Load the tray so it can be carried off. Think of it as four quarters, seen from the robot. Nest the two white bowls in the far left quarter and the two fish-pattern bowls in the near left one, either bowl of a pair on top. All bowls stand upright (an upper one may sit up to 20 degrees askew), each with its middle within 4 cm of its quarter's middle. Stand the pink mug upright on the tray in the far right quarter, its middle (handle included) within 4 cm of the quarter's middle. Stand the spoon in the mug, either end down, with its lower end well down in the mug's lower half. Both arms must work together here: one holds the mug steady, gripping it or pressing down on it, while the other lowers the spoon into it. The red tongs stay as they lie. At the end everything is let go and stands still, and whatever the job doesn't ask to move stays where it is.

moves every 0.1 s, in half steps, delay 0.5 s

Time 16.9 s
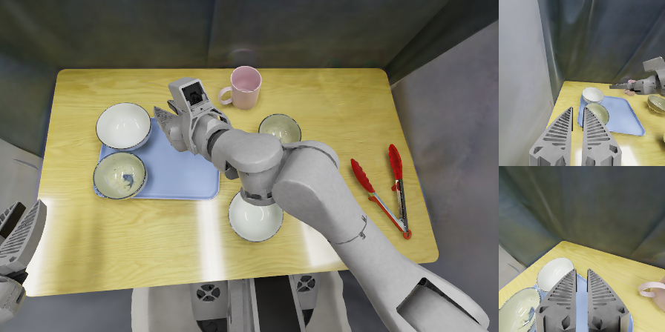C572 R467630325445557561579514559029e567596215 L418609267492551586599497511025e455559116

R633510456511506479500
R629510456507508476500
R606520466503508478500
R584530477501508480500e548492475
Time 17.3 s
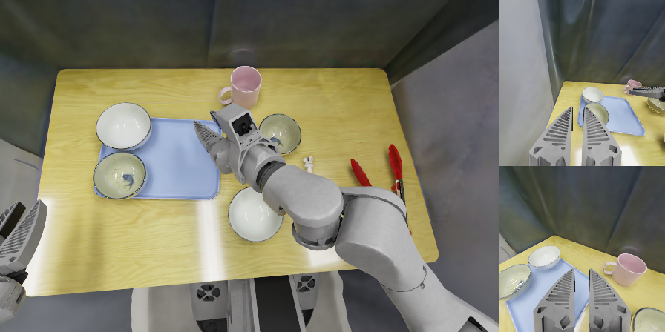C572 R495629316454556569582496558037e586602202 L418609267492551586599497511025e455559116

R551532491501506488500e537492492
R520532501500502494500
R508524502
R508510500
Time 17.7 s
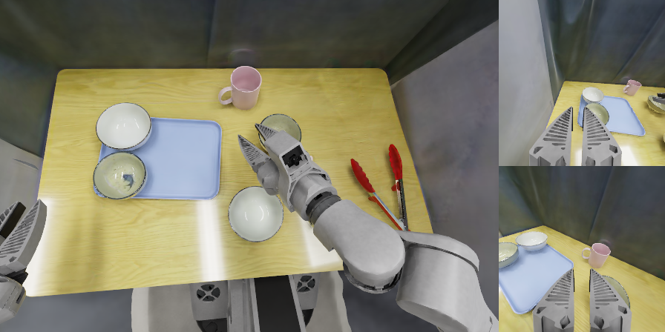C572 R518630310466558574583481553037e599602194 L418609267492551586599497511025e455559116

R506502500
R504502500
R504502500
R504502500
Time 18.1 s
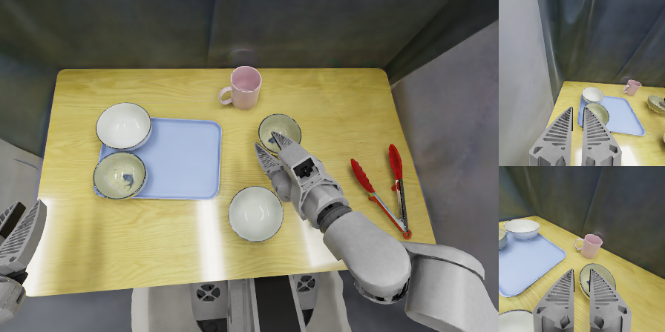C572 R522635309469559575583478552037e604601193 L418609267492551586599497511025e455559116

hold
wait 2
R500510502
R500520508
R497536516
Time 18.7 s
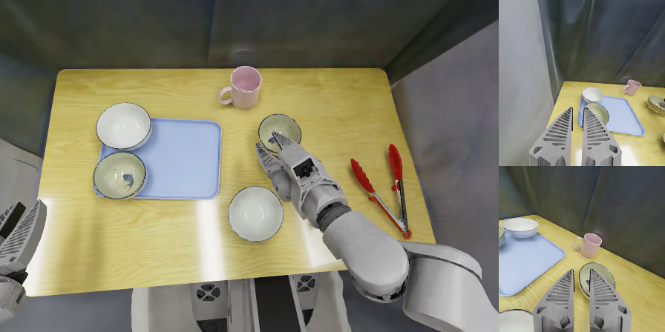C572 R522635310469559575583478551037e604601193 L418609267492551586599497511025e455559116

R495546524
R494542526
R494534526
R495522520500500500489
R497512514500500500489
R496500508502500500470
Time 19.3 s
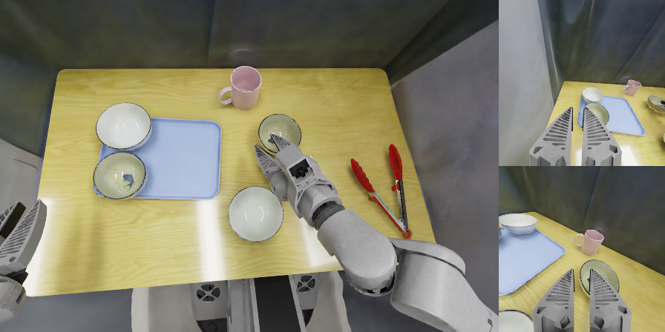C572 R522642311469559574583478551037e605601193 L418609267492551586599497511025e455559116

R496496506502500502475
R498496504500500502490
R500496504500500500491
R500496504500500500491
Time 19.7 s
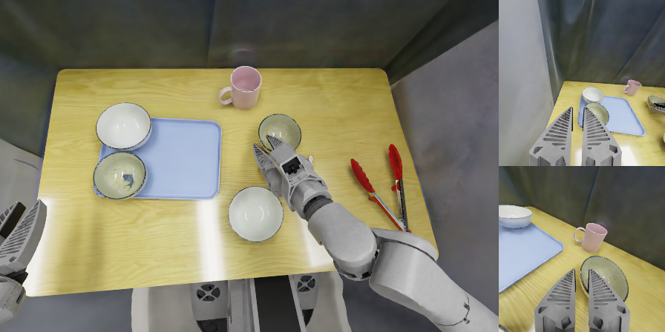C572 R521648314470560574583478551018e605600195 L418609267492551586599497511025e455559116

R500496504
R500496504
R498482504
R496470502
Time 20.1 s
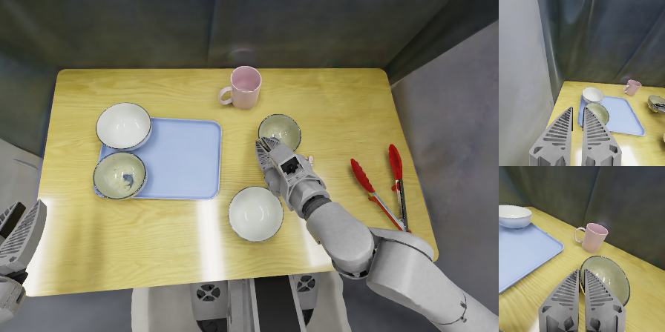C572 R521649315470560574583478552011e605601195 L418609267492551586599497511025e455559116

R472442492502492502491
R449424483502486502491
R415428473504478502491
R390440465504472502491
R380454459504470502491
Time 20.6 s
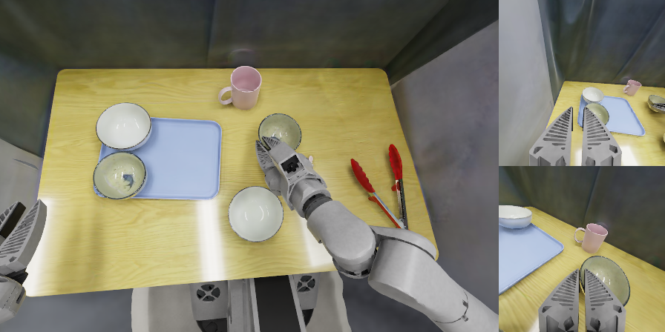C572 R520645314469560574582478553011e603601197 L418609267492551586599497511025e455559116

R380458461504470504491
R380466461502472502491
R382468463502474500491
R376470459502474502491e452488561
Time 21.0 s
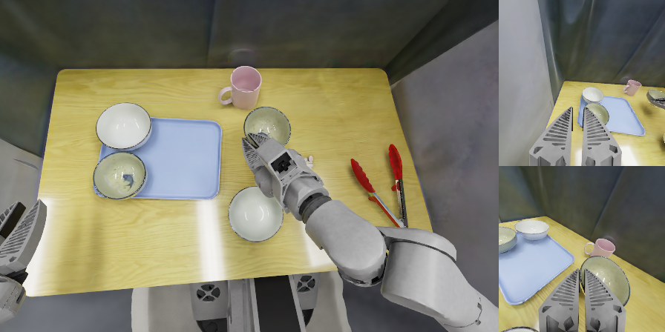C572 R505634309458559569574478563011e600601202 L418609267492551586599497511025e455559116

R378472459502474502491e452484561
R380472465502476500491
R376472459502476500491
R375480452502478498491
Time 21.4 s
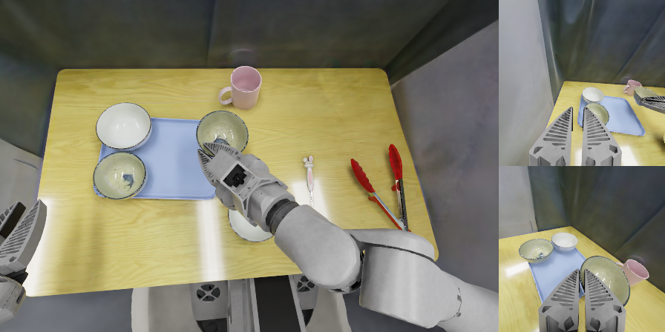C572 R480628299444558560560479577011e593600212 L418609267492551586599497511025e455559116

R376484455502480498491
R392496462500486498491
R410508469500490498491
R445518481500494500491
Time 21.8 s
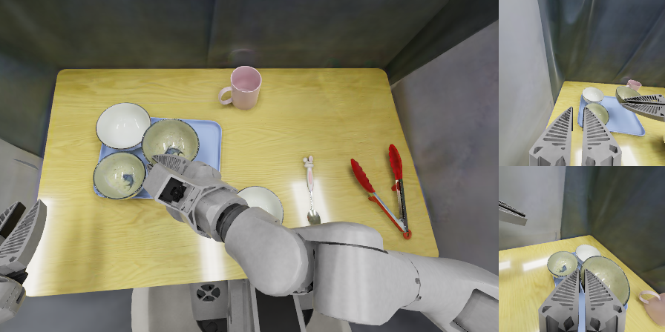C572 R455624289434558548545479587011e581597222 L418609267492551586599497511025e455559116

R472520492
R492514502e503496510
R496504500e503496512
R500498506
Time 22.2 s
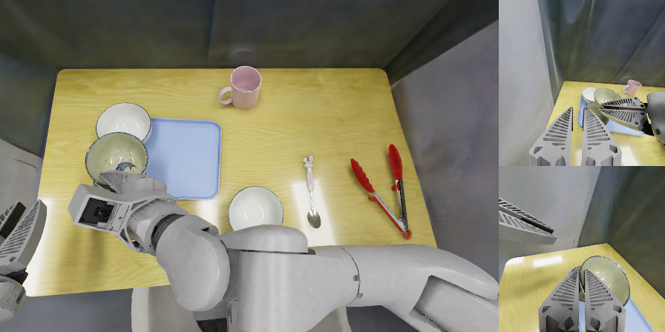C572 R434626281431560540535478591011e568593226 L418609267492551586599497511025e455559116

hold
hold
hold
R502508500498500496491
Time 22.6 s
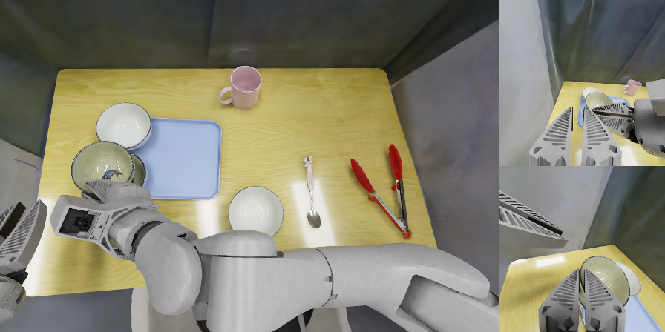C572 R430628279430559540534479592011e566592227 L418609267492551586599497511025e455559116

R500512500494500494491
R500524502489502489491
R498536502485504487491
R496540498489502489491
R496536496492500494491e489488513
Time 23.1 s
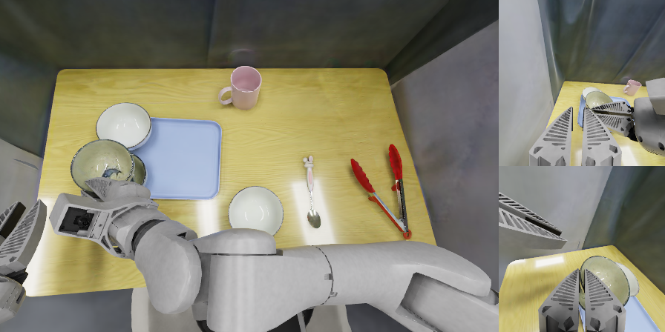C572 R431629279430560539534478592011e564591227 L418609267492551586599497511025e455559116

R498526498496500498517e501492516
R498512506500502500517
R500506504500502500514
R500504498
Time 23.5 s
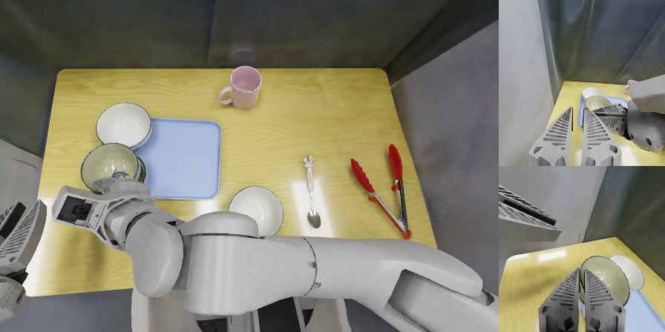C572 R431636280436568536534483593011e560589228 L418609267492551586599497511025e455559116

R504488494
R508474492
R525458491500510506500
R539450488499518512500e528530466
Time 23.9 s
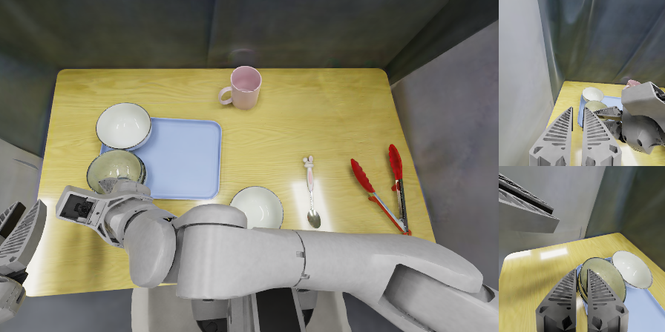C572 R430639280437569535534485593026e559588229 L418609267492551586599497511025e455559116

R559472479495528520500e550548435
R577488493495538524500
R595510484491542523500
R607518486491542521500
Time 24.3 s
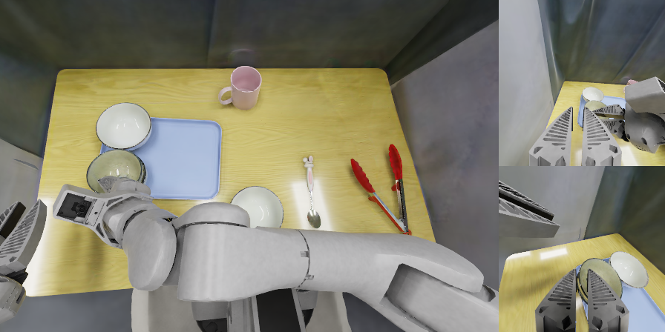C572 R432633281437568538538484591026e561590227 L418609267492551586599497511025e455559116

R623518485487540519506
R635514486483538517506e559514357
R637510484481534513506e543502354
R630514466477526511500
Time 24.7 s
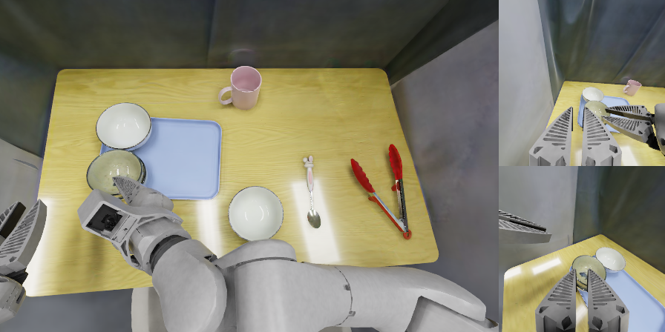C572 R446627279438559552561494579026e571598211 L418609267492551586599497511025e455559116

R630508470479524509500
R632506472482524507500e529474388
R630504468484522507505e521464381
R627506457482522507505
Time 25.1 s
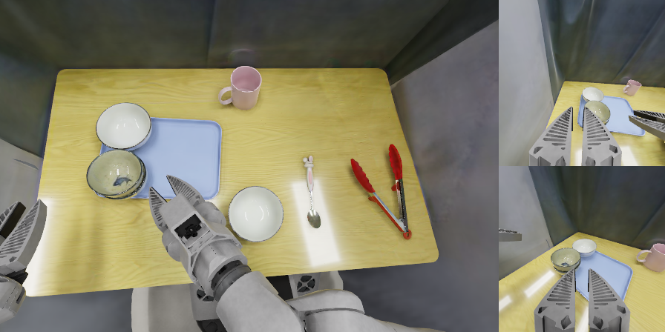C572 R476628279447557563581512557033e585602185 L418609267492551586599497511025e455559116

R627508453486524505500
R623510449490526503500
R603522454492524502500e542428396
R586532461494522498500e529428410
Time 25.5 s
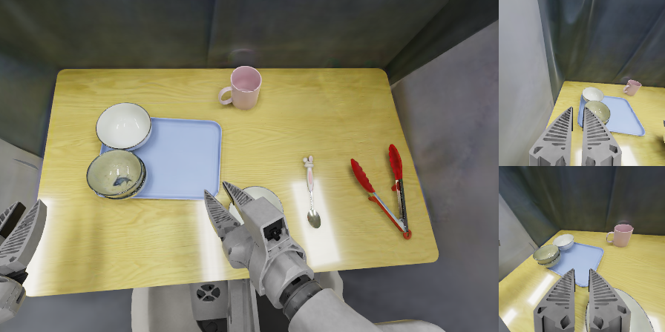C572 R500627277454560565588522542036e592598166 L418609267492551586599497511025e455559116

R548536475494512500500
R519534491496504500500
R506522498
R502508498
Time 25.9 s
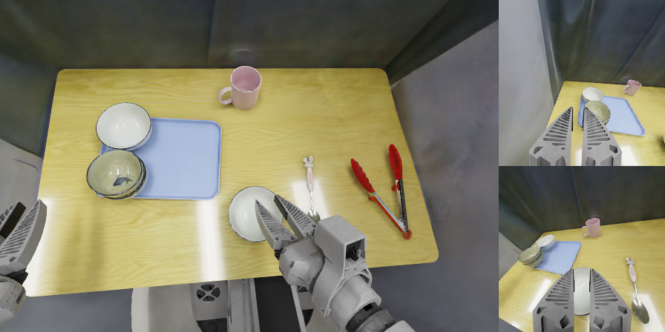C572 R524628270465564569594526523038e599588148 L418609267492551586599497511025e455559116

hold
hold
R500510502
R498520506
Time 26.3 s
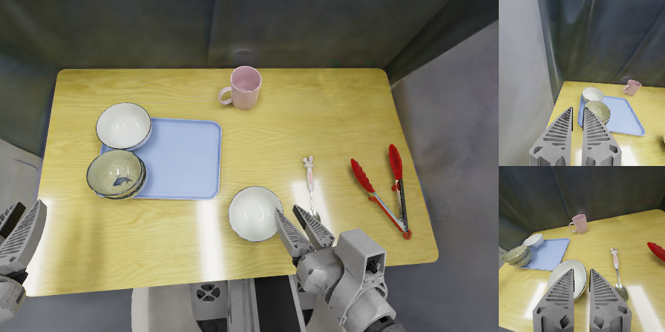C572 R531634268469565569595527517038e602582140 L418609267492551586599497511025e455559116

R495536514
R491548521502500500500
R491544521
R493538520
R495524516502500500488
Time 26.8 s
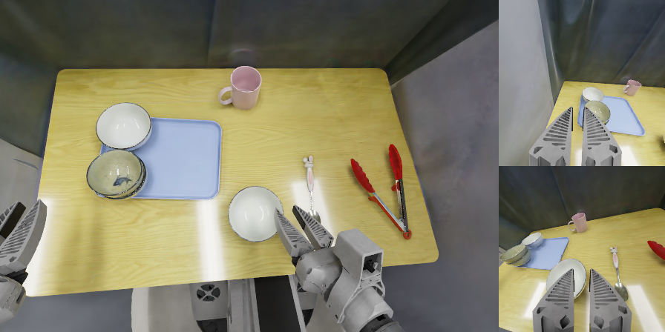C572 R531636268470566569595526517038e602582141 L418609267492551586599497511025e455559116

R495514512502500500489
R496504506502500500470
R498498504500500500475
R498498502500500500492
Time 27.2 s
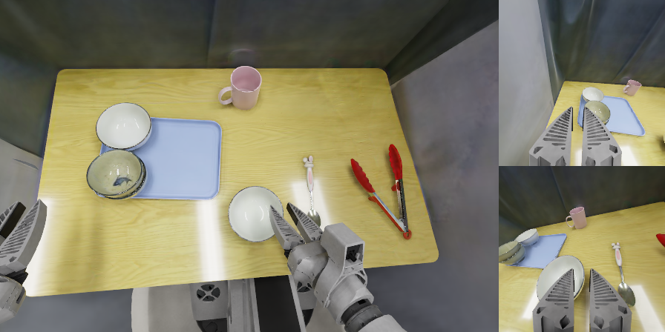C572 R529645271470566569595526517038e602584143 L418609267492551586599497511025e455559116

R498498502500500500492
R498498502500500500492
hold
hold
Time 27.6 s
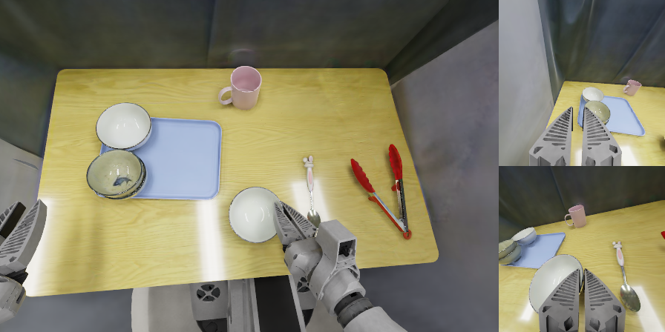C572 R529647272470565570595526517009e601585144 L418609267492551586599497511025e455559116

R498482502
R496468504
R471440524504494504492
R449422541506488504492
R424426566506482504492
R403438582508480504492e413562611
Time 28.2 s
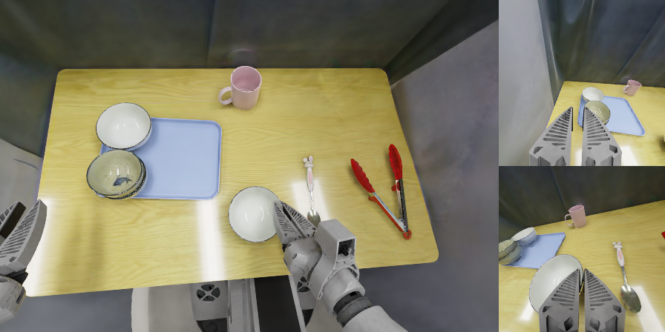C572 R529647272470566569595525517009e600586145 L418609267492551586599497511025e455559116

R394450592508480504492e409552623
R388458590506482504492
R386462589506484504492
R386462589504484502492
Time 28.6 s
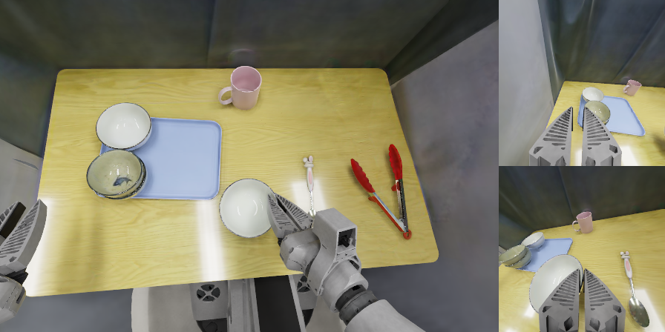C572 R517634280462564567592527527009e590593157 L418609267492551586599497511025e455559116

R385466585502484502492
R383464583502484502492e442484629
R381468581502486500492e448474629
R388470590502488498493
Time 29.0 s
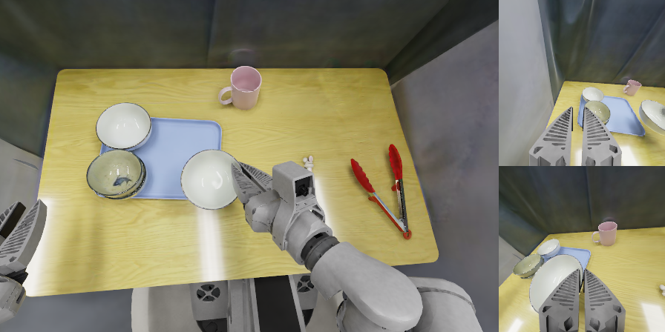C572 R495628297453561563588528539009e574600181 L418609267492551586599497511025e455559116

R385474585500486498493
R381478581498484498493
R396490572498486496493
R412502565498490496493e472430599
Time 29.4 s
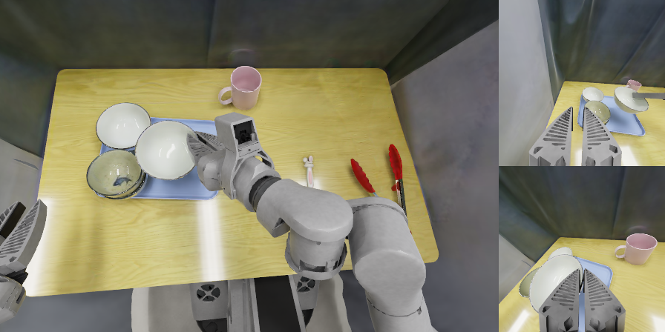C572 R475625311447561558584528547009e563597202 L418609267492551586599497511025e455559116

R445512543500494498493e494456566
R482512533
R497512514
R500504506
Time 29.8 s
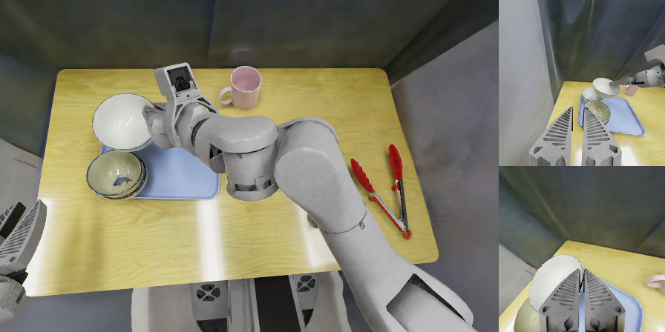C572 R450625326442565550578527556009e553586225 L418609267492551586599497511025e455559116

R502498504
hold
hold
hold
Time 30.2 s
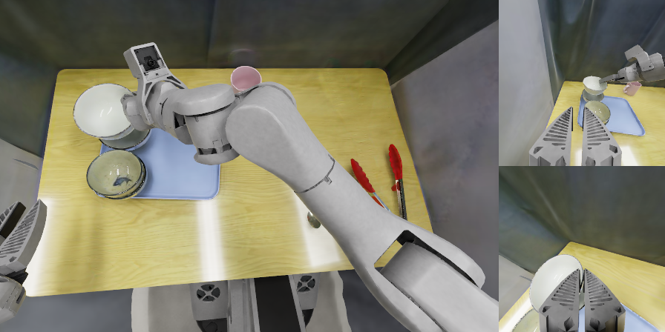C572 R444627330442565549577526557009e551581233 L418609267492551586599497511025e455559116

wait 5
R500510502
R502520502
R506542500
R506558500
R508558498e518508505
R506550498e516506507
R508530506498502498519
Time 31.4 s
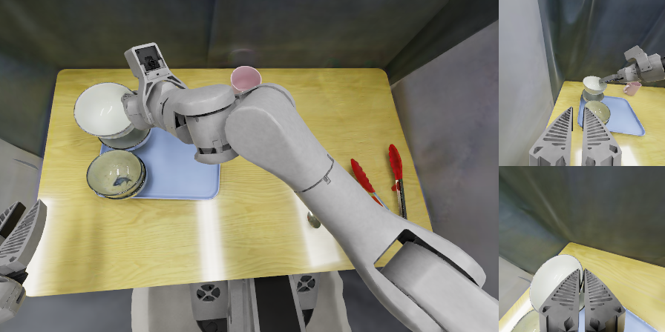C572 R444628331441564550577526558009e552582233 L418609267492551586599497511025e455559116

R504518504498500498519
R500508500500500500515 L511502511502502500500
R500506496 L521504521504504500500
R504492492 L541506547506508502500
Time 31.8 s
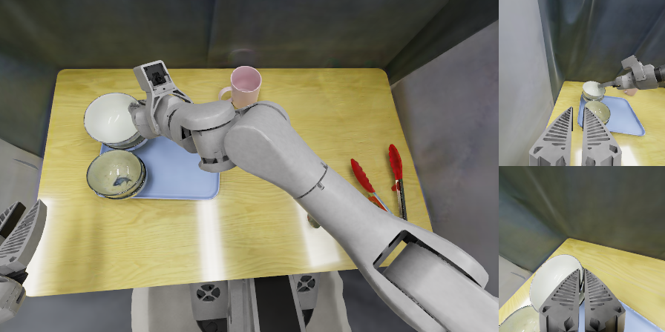C572 R445638331442565549578526557010e554583233 L418609267492551586599497511025e454559116

R511480491e514504507 L560508566508512502500
R537460478500506498500e529522488 L575506585510516503500
R566444472504510496500 L581506593508518502500
R595466454506516496500 L584504599508518502500
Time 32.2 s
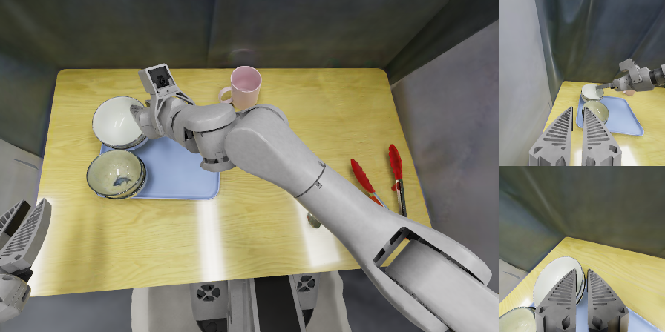C572 R445638332442564550578526558026e556583234 L423611270495550587600496508025e452562118

R618496443508522494500 L584508599506518502500
R628520435504522494500 L582508599502518502500
R630530440504520496500e545550378 L580506599500520502500
R632534442502520494505e540538374 L580502601500520502500
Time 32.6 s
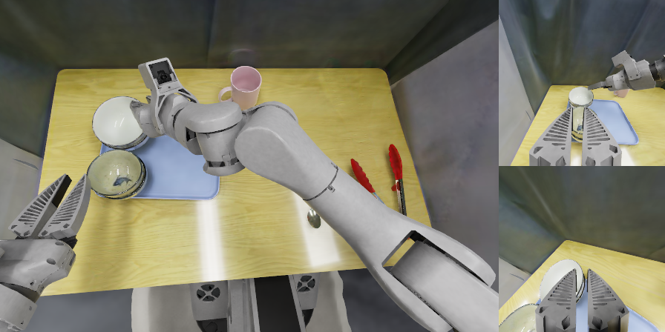C572 R452628330444563554580524555026e560587230 L437613284503546589600496498025e447569126

R624540431498518494505 L578502603500518502500
R628536439498518494505 L578500605498516504505
R634534444498518492500e545508386 L576500605496516504505
R632532444498518492500e533498382 L576494607494516504500
